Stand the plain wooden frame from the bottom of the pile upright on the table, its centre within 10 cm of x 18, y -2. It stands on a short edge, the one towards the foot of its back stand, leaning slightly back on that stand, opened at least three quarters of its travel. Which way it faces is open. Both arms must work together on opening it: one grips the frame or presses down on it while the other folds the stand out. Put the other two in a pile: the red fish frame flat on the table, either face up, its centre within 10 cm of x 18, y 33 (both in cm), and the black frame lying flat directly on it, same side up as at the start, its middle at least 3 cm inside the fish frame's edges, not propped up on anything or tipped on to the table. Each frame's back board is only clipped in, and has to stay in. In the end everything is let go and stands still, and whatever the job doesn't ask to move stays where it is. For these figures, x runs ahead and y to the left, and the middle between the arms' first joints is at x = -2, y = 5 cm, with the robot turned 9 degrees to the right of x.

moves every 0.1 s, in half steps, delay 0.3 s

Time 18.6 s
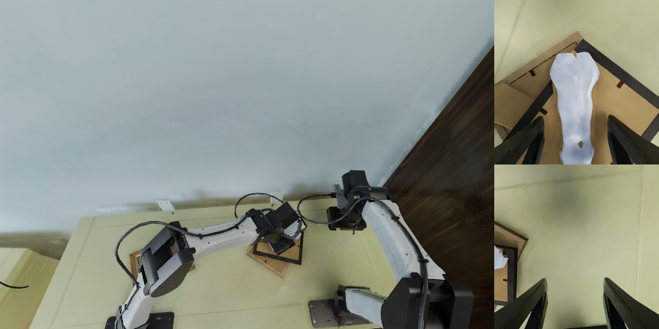C550 R577676333500598519600500499054 L533693330537590522543504410062

L483522494497496506500
L487514495496496504500
L487514495
L487514495
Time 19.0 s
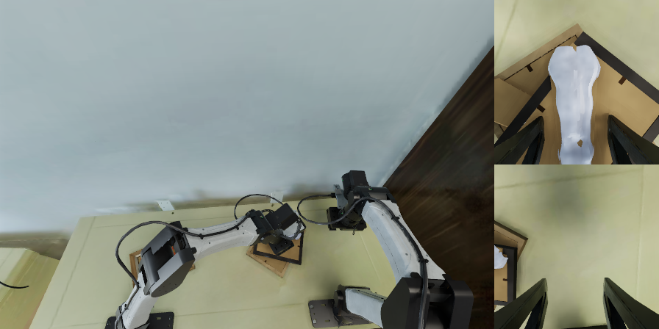C550 R577676333500598518600500499054 L532694329536591522544504410062

L489514495
L490514497
L490514497
L489514495
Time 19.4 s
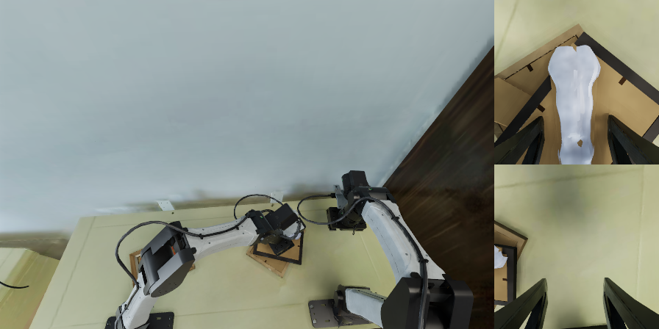C550 R577676333500598518600500499054 L532694329537590522545503411062

L489512495
L490512497
L492512497
L492512497
L492512497
L492512497
L492512497
L492512497
L492512497
L492512497498500504460
L492510497498500504460
L494502497498500504460
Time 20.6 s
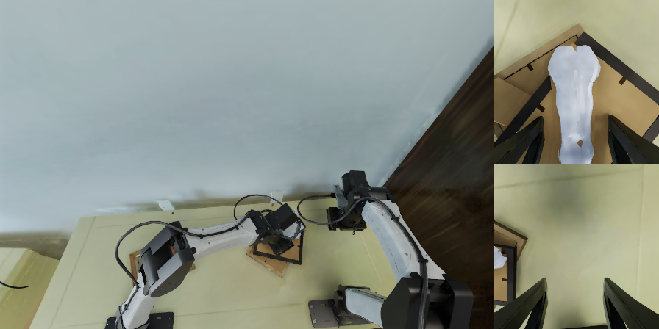C550 R577676333500598518600500499054 L532694329537590522545503411062

L496492496498502504463
L500470500500502502463
L504450502500502502463
L509418505
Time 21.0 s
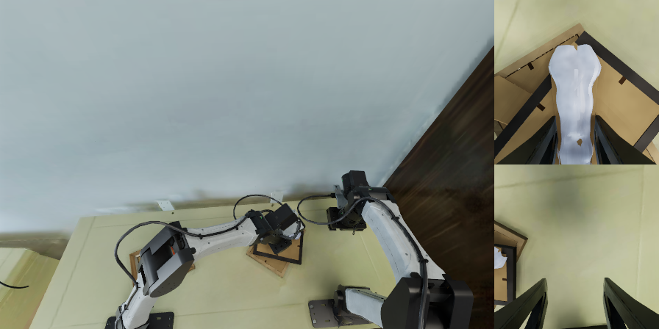C550 R577676333500598518600500499054 L531694329536591522546503411037

L517388510505502493490
L532362517511504485490
L542340524514504477490
L542332524514504477490
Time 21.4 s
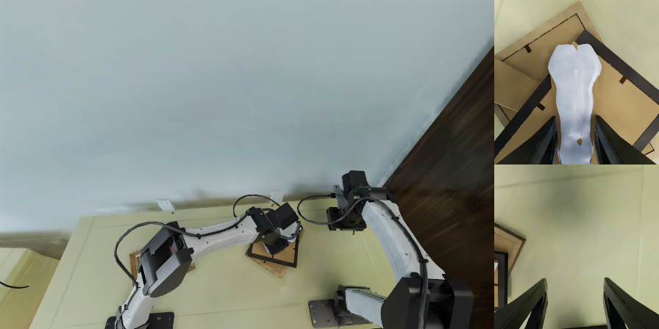C550 R577676333500598518600500499054 L526693326527595516546503411037

L538330523514502477490
L538348523516502476490
L534372521514502479490
L528410516512502481490
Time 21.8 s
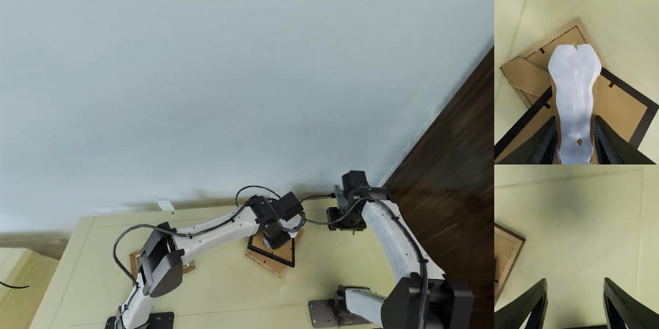C550 R577676333500598518600500499054 L526678326525596515546502411037

L528432516512504481490
L523440514510504483490
L523440514510504483490
L523440514512502483490
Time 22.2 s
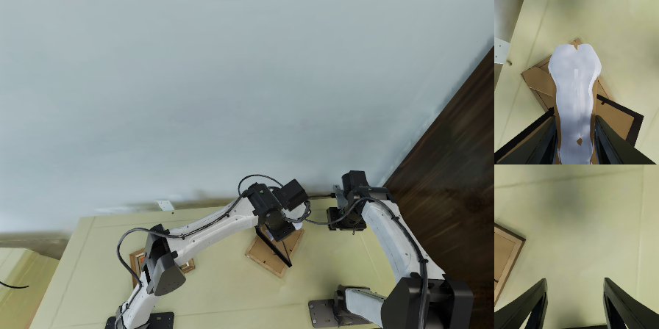C550 R577676333500598518600500499054 L528667327527595517546503411037

L523438514512502481490
L519444512510502483490
L513452507509502487490
L507464505505502491490
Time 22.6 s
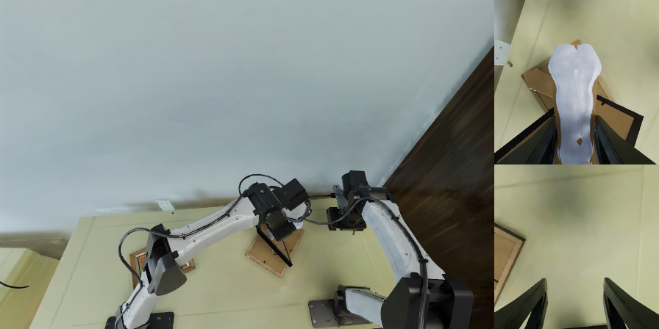C550 R577676333500598518600500499054 L529666327528594517546503411037

L502476502503502494490
L500482500
L498488500
L496488498
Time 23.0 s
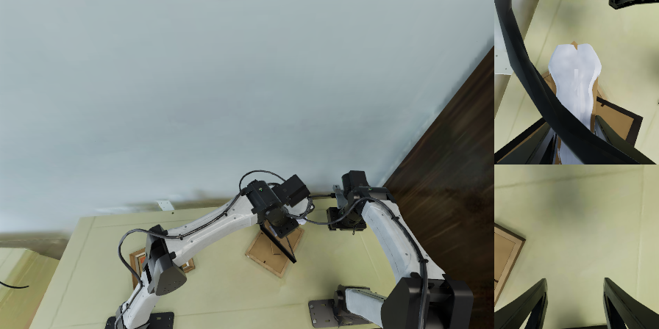C550 R577676333500598518600500499054 L531662329533592520546503411037

L496490498
L496490498
L498496498
hold
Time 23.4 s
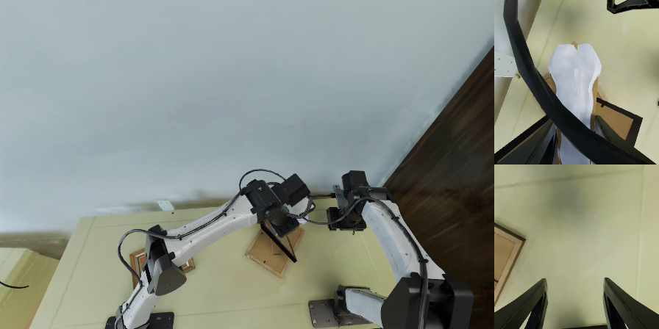C550 R577676333500598518600500499054 L531661329534592521545503411037

L500508498
L500508500
L500508500
L500508498
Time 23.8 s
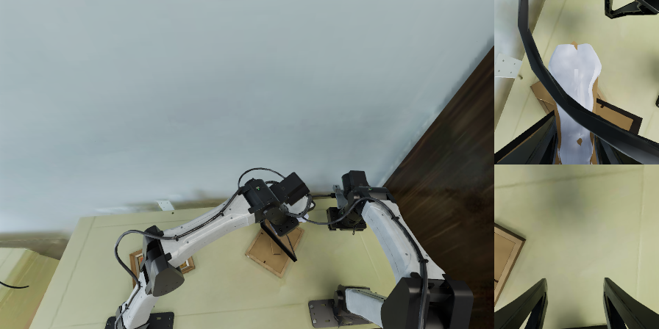C550 R577676333500598518600500499054 L531659329535591521545503411037

L500508498
L500508500
L500508500
L500508500
L475510494500504502490
L451510490498508502490
L412508480498516504490
L388490482502522498490
L374484482502526496490
L373488478502528496490
L377498473500532498490
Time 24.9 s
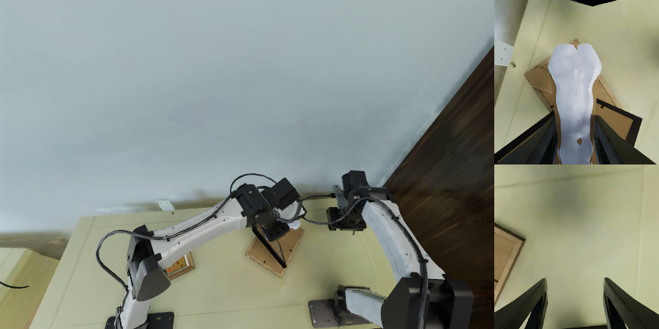C550 R577676333500598518600500499054 L519663325533593517540502408037

L379508471500534498490
L381510471500534498490
L381510469498534498490
L380510467498536498490
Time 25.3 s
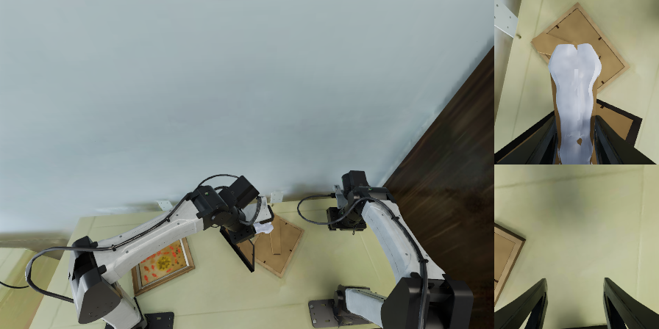C550 R577676333500598518600500499054 L496662322536593512529501404037

L382510467498538498490
L384512467498538498490
L386512466500540496490
L389516468500540496490
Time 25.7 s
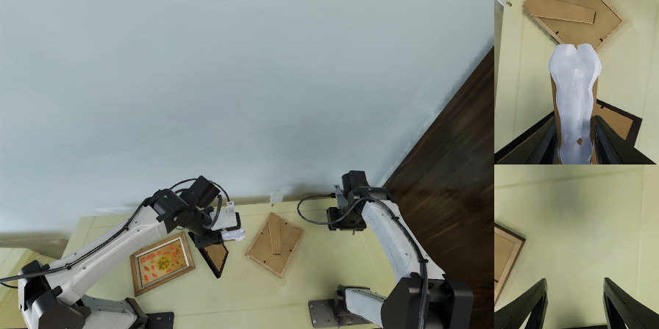C550 R577676333500598518600500499054 L477662318537593507519500402037

L393520472499540494490
L412538482501534494490
L429554489503528494490
L439564492501522494490
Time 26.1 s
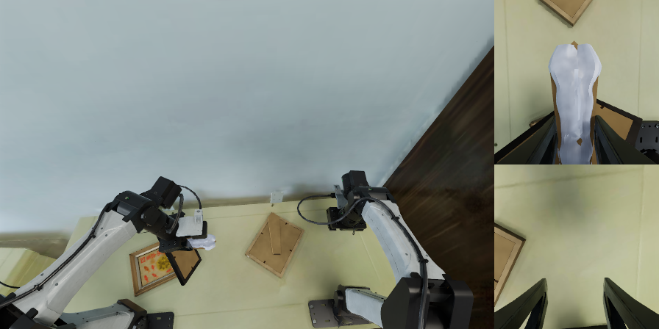C550 R577676333500598518600500499054 L455663314536593500508497400037

L442564497501516494490
L446572499499514494490
L449578497497512494490
L459582496493512495490
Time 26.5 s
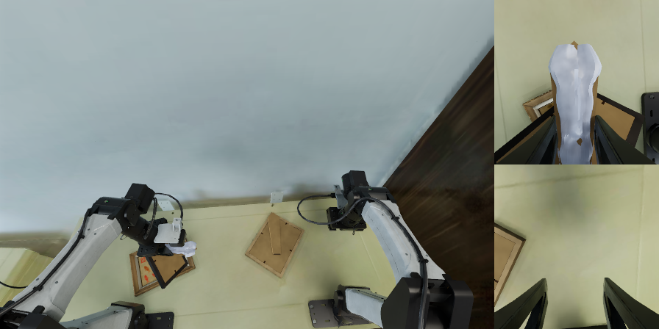C550 R577676333500598518600500499054 L440671313536593498500498400037

L467582493493510495490
L477576490493508495490
L483568488491506495490
L491558487491506495490
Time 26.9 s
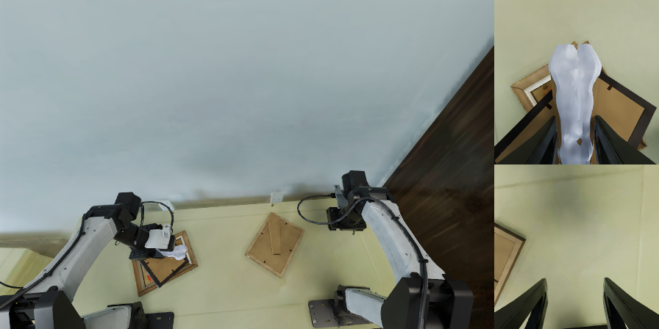C550 R577676333500598518600500499054 L431682314537593500497501400037

L495552486491504495490
L499536486491502495490
L503524484489502495490
L505516486491500495490
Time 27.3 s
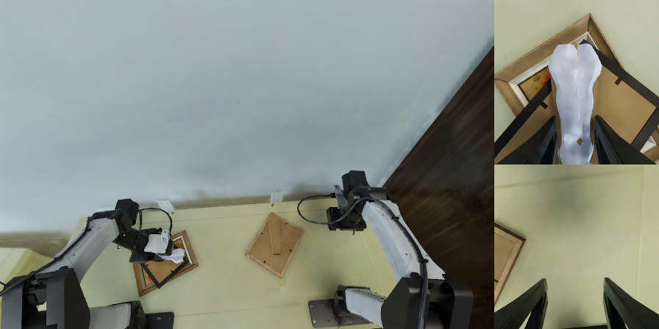C550 R577676333500598518600500499054 L427691314537593499495501400037

L505516486491500495490
L505516486492500497490
L505514487492500497490
L503512490494500497490
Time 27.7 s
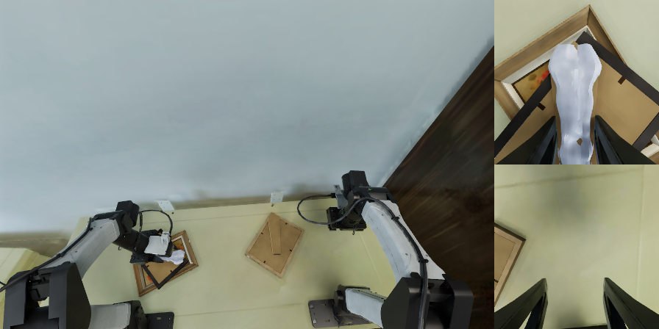C550 R577676333500598518600500499054 L427693314537593499494501400037

L503508492494500497490
L501508492
L501508492
L501508492
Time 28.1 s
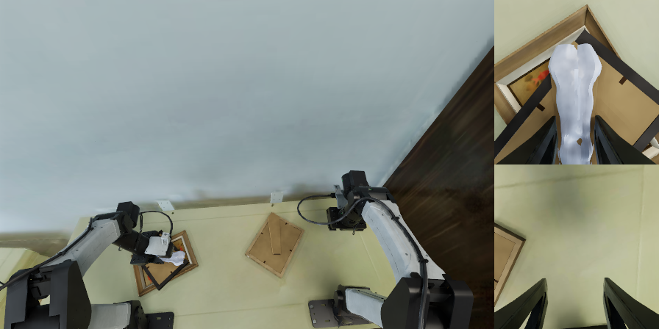C550 R577676333500598518600500499054 L427694314539592498494500400037

L501508492
L501508492
L501508492
L501508492
L501508492
L501508492
R478502498 L501506494494500501517
R455504496 L500504498494500501517
R421508493500500502500 L500484498494500501515
R403512493 L496464500
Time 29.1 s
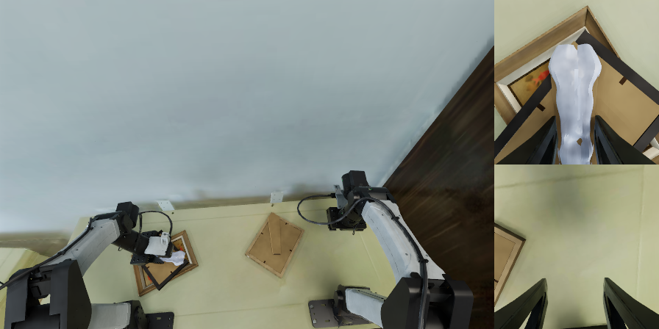C550 R576676333500598518600500499054 L427694314539592498494500400038

R393512492502508502500 L517442508508508503506
R393514490500514500500 L538428523524514504506
R395520490498516500500 L579442525540524502496
R395520494500518498500 L609464524550530499500
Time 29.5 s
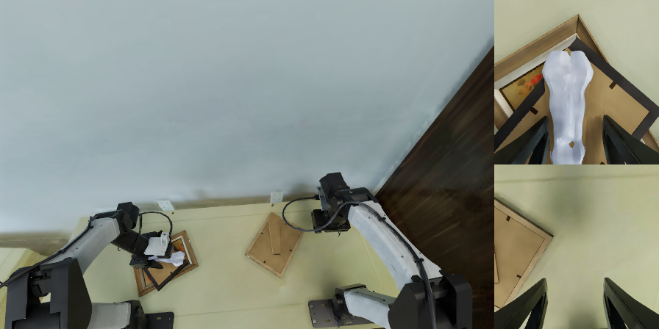C550 R562677332498598519600501507054 L428692311541591493494495400054

R394514500502518500500 L628484516550532495489
R388506504504518500500 L630498496540528494492
R403500511506516501500 L626502494538526496486
R417498512508516501500 L620502497538524500489
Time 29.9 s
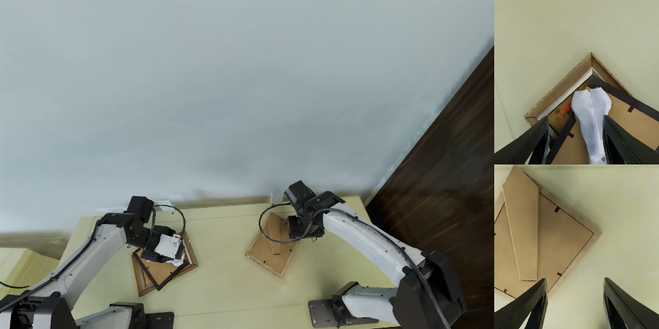C550 R543681328498599517600501508054 L442685316540591509474521406051

R453494514506514501500 L617504501540522502485
R474492519506512501500 L613506506542522502489
R490490519506510499500 L609514508543522504485
R490492517506506499500 L609516510547524506490
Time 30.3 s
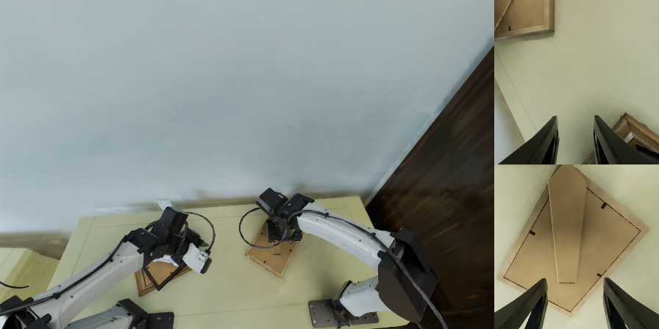C550 R528683327499598517600500506054 L467685317550584522454547425033

R492492517506504499500 L589512510541520506480
R491492515 L569510510537516509484
R493494513 L537500513525506506500
R495496507 L517492514516500504500
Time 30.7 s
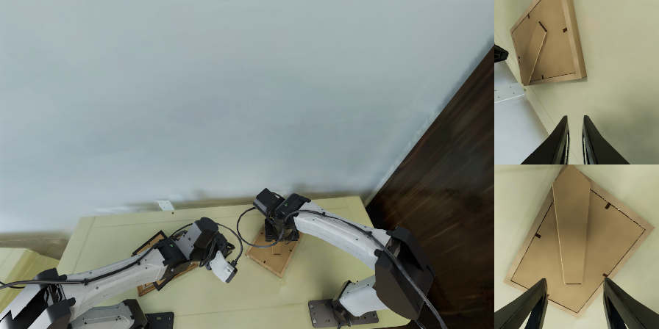C550 R527683327499598518600500502054 L489686317558575532443565449009

R496498504 L507484515512496501500
R498500502 L509482513510498499500
L511482511508498497500
L511482509506498497500
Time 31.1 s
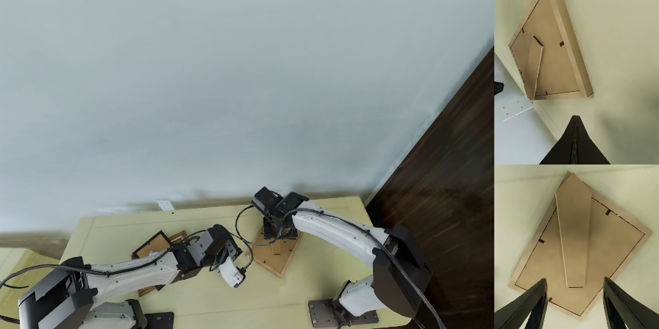C550 R526682329500598520600500501054 L494690317557574535438567459000

L511484509506498497500
L509484509
L507486507
L505490506
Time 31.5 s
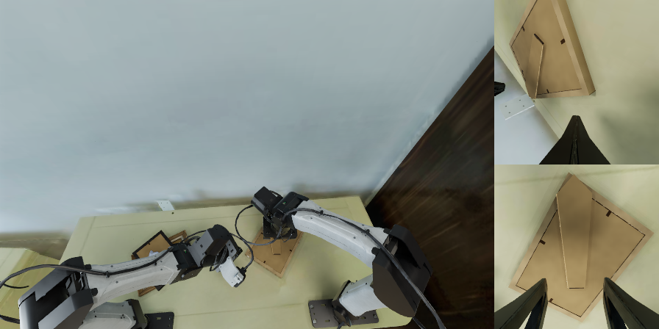C550 R525682329500598521600500501054 L494689318557574537438568461000

L504494502
hold
hold
hold
